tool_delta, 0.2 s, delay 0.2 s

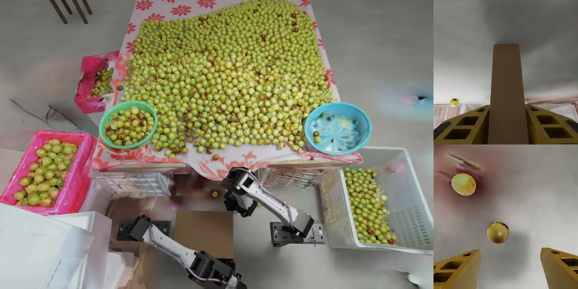R 81 1290 348, -22 88 42, 89 0 46, 58. L 30 1290 66, 2 79 62, -100 0 3, 28. Camera 1364, -1 88 48, 100 1 0

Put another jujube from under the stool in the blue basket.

R497492501506503491500 L500500500500500500489
